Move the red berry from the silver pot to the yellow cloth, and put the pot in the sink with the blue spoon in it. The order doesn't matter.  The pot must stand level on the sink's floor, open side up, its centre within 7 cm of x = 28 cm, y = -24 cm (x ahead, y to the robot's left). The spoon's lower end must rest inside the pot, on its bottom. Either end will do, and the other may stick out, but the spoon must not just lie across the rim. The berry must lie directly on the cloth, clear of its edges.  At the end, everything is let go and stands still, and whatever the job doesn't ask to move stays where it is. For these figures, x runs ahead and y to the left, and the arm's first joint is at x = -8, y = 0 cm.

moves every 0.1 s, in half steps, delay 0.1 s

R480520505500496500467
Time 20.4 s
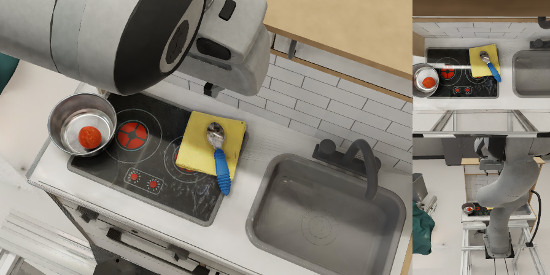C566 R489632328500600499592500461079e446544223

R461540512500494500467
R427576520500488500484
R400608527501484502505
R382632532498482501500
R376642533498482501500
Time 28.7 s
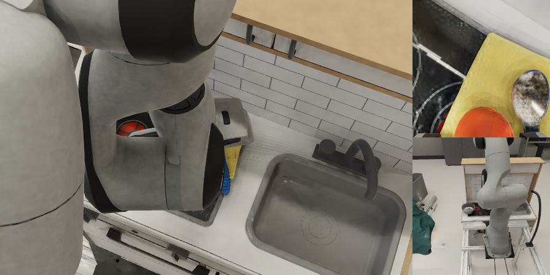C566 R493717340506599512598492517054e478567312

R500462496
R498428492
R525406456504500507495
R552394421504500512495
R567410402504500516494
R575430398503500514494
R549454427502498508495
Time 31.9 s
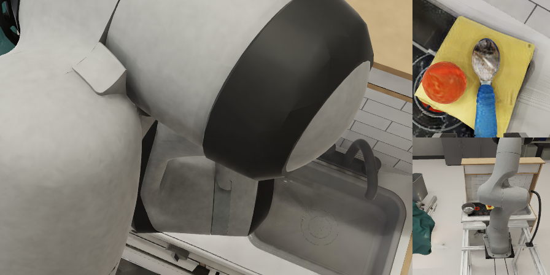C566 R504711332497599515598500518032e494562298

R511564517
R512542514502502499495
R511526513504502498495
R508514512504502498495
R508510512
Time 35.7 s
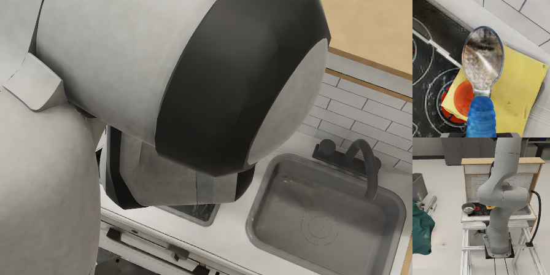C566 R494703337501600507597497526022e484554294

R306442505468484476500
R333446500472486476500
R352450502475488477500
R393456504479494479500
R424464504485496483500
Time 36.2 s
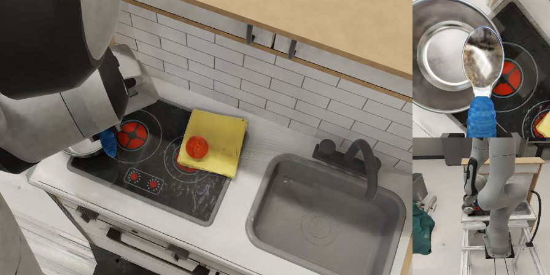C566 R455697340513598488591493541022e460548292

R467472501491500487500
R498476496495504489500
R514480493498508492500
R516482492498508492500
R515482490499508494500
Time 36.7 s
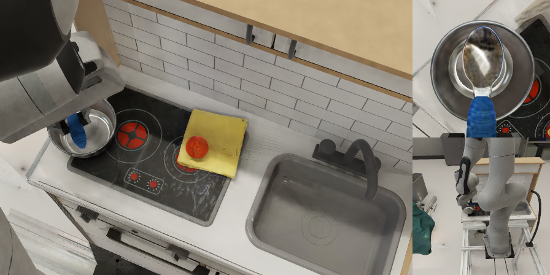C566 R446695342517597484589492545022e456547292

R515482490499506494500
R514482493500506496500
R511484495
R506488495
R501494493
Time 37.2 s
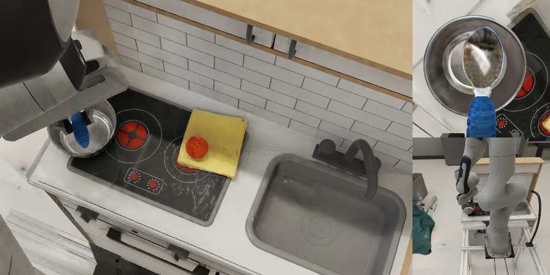C566 R448693342519597483590490542022e456547290

R498498492
R498502492
R500502496
hold
hold
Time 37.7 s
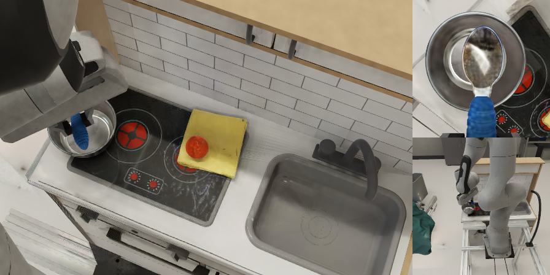C566 R448693340519597483590490542022e456546289

hold
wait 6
R501530506
R503560510
R504580507
R504592507
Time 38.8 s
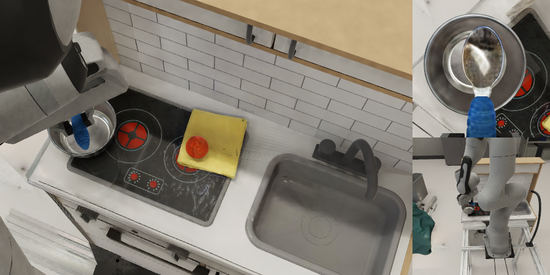C566 R449695341519597485590489543022e456547291

R500586509
R496576511
R495554513498500496514
R495536513498500496509
R497524513500500496506
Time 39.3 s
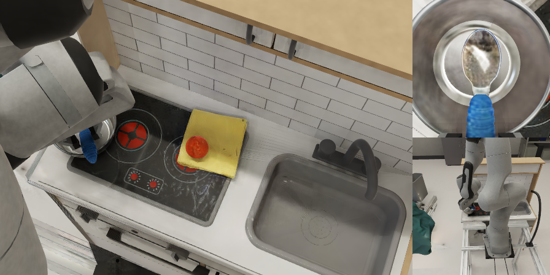C566 R449706340518597483590491542029e457554301

R499516512
R501514511
R500514509
R501514506
R500512504
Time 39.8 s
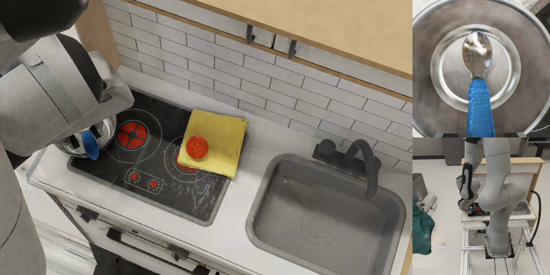C566 R449707341519597484590489542029e456555303

R499508503
R501504502
hold
hold
hold
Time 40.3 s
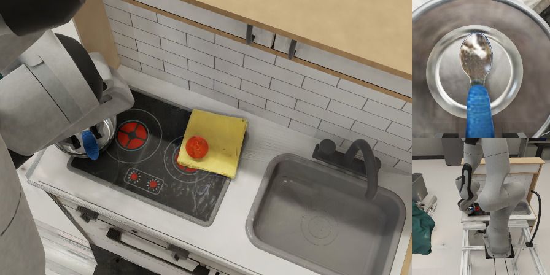C566 R449709342520597483590489542029e455556304

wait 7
R497466504502504504500
R494436510503508505500
R509432513512526516500
R529438508518540527500
R550456502524550535500
R563474496527554540500
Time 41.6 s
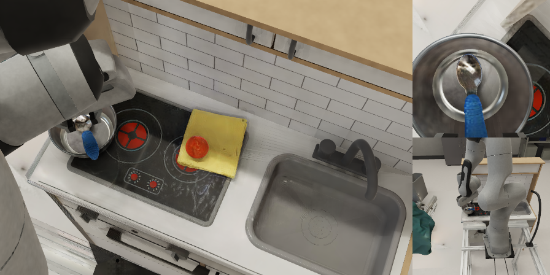C566 R449701346510599489596494528029e459552299

R564486493528554539500
R559492493528554538500
R546496493522544531500
R533502495517534525500
R516506496511520517500
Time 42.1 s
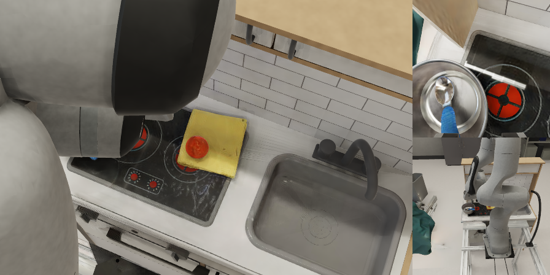C566 R460697347487599508599514494029e475551294

R503508496505508511500
R494508496503502505500
R491508495
R493506495
R495508494
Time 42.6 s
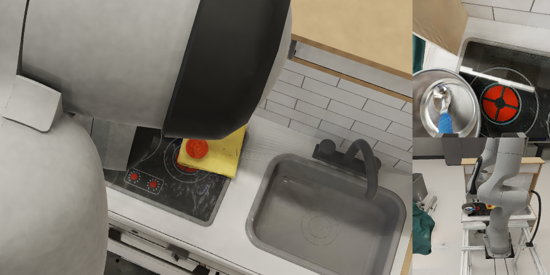C566 R462698348483598513597519487029e481552294

R496506496
R498506496
hold
hold
hold
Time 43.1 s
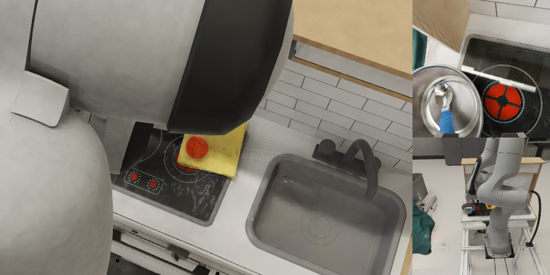C566 R461699347482598512597520488029e482553295

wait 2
R498528505489500505500
R494556510480500510500
R490576512479500508500
R490584516484500508500
R487576515489500505500
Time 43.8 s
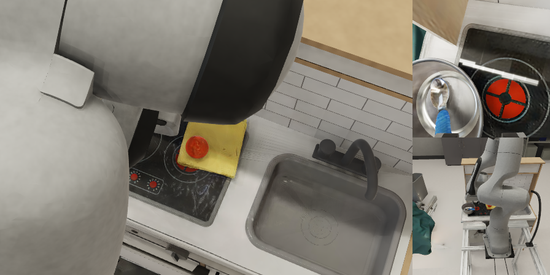C566 R460704346479598507597522487029e484556298

R489562514493498504500
R495540513
R501524515
R504512513499500498494
R506506513501500497494
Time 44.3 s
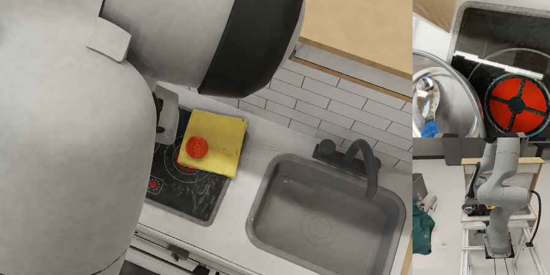C566 R458713347476597503596524486029e486564306

R505502511501500497489
R504502512501500497490
R503502510499500498489
R501502506499500498495
R501502502500500500495
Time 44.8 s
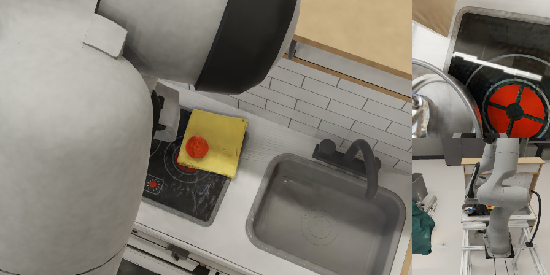C566 R458713348477597503596523487006e485564307

R500502500498502501495
R516482483498504501504
R531462467
R564458430498520501500
R593456394498530501500
R614460365499540498500
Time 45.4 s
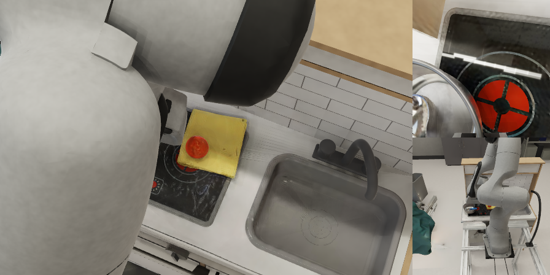C566 R463712345477597504595523481006e489563304

R620466354501546497500
R618470355501548497500
R617472362503548496500
R626474375503548496500
R634476387503550496500
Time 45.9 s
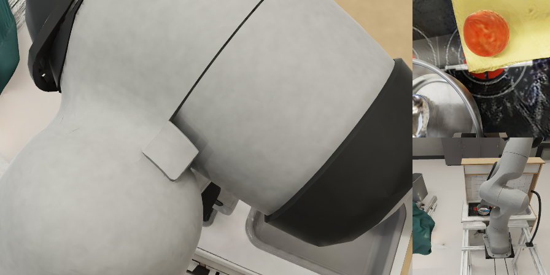C566 R487710322480597509584522451006e502559286

R643480405501550497500
R649482417501552497500
R655486439499550498500
R661488456499550498500
R664492470497550499500
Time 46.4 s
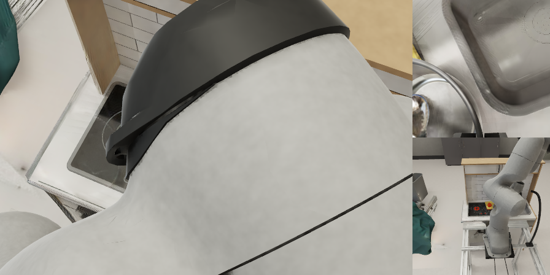C566 R516708305486598516562521424006e511558267

R666496478497554499500
R633540490496544502500
R603582500499534503500
R557604507500520504500
R525610514501512506500
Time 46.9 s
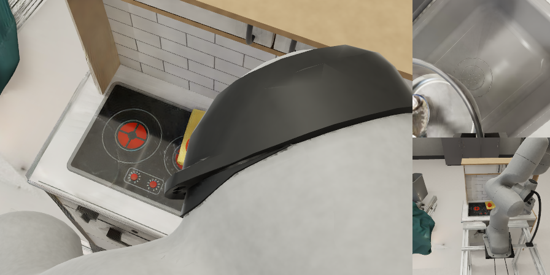C566 R544712300494598517541518410006e516563261

R508592516502508504500
R504570513503506501500
R506540513
R509516509
R506504504
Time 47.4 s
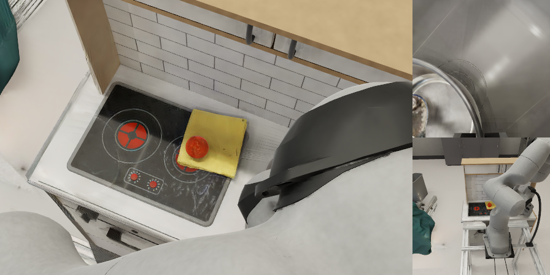C566 R545727301491598517538519410006e527576264

R504500504
R504500503
R504500503
R502500504
hold
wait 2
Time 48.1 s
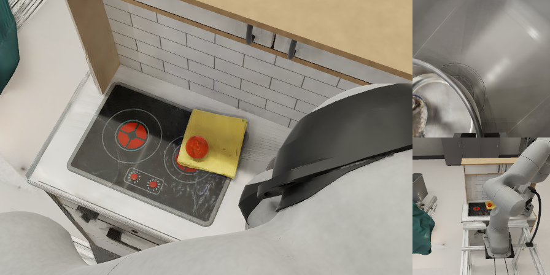C566 R546727302492598518537519409006e527577264

hold
R499500503500500500520
R501500502500500500520
R501500502500498500515
hold
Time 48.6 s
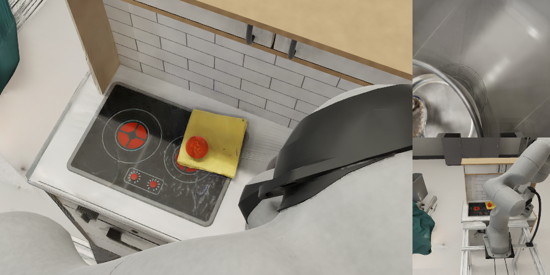C566 R546727302492598518536519409027e527577264

hold
R499496498
R501462493
R503428487
R494376483
R480330478
R471328472
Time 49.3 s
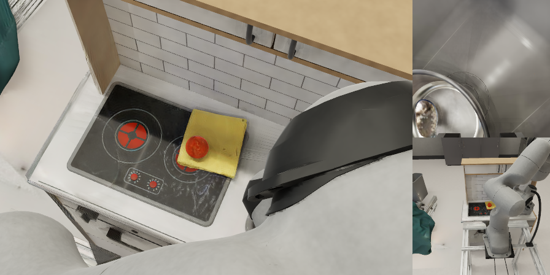C566 R548721303493598519536521409027e524572262

R464344464
R463394462492500502500
R466440468493502504500
R468472476494502505500
R473488482496502504500
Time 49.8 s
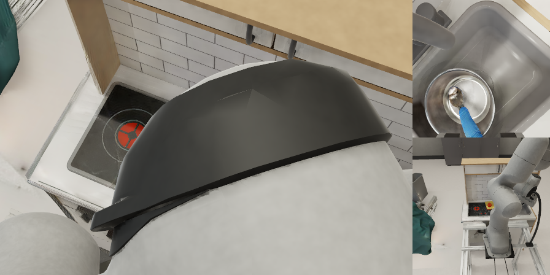C566 R547700301494598519538520410027e508555255

R477492485496502506500
R481492485
R485492487
R493492490
R496494493
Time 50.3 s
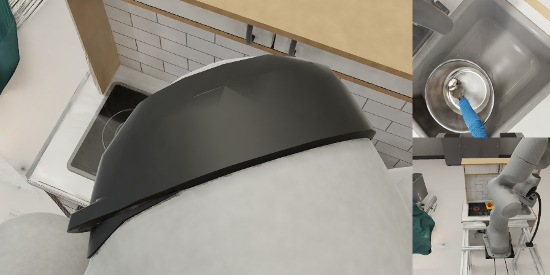C566 R544699300492598518536520409027e507553254

R498496496
hold
hold
hold
R503504501
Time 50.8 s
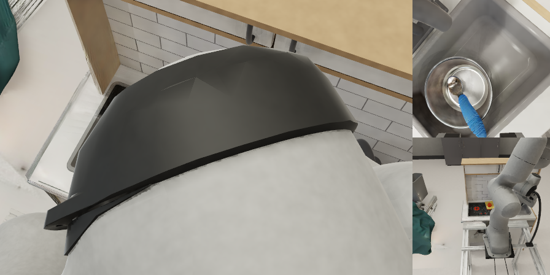C566 R544698299492598517536519409027e505552254

R503504501
R503504501
R501504502
R501504502
R501504502
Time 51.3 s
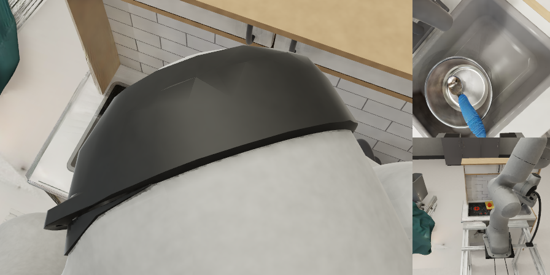C566 R544698299492598517537519409027e505552254

R501504502
R501504502
R501504502
R501504502
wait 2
R504500500
R505500502
R505500502
hold
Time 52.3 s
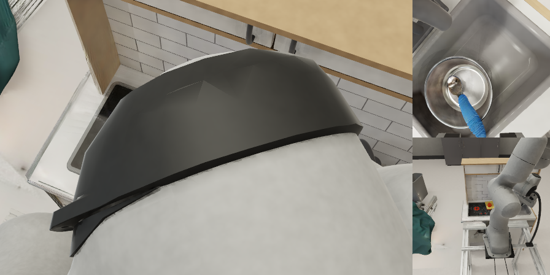C566 R544698299492598517537519409027e505552254

done
